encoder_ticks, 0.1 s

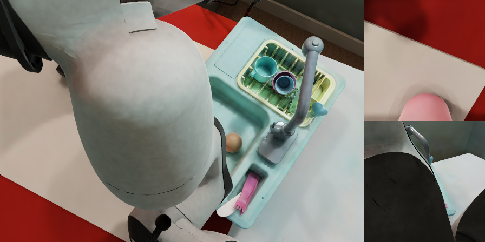R joints -33 24 -10 -142 -33 152 8, 287 -310 53, -33 -14 -93, 43 -90 -2, 75. Camera 300 -257 828, -14 25 -96, 87 49 0
1671,2319,1929,433,1669,3779,2138,75

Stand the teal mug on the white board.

1666,2312,1927,429,1667,3775,2135,74
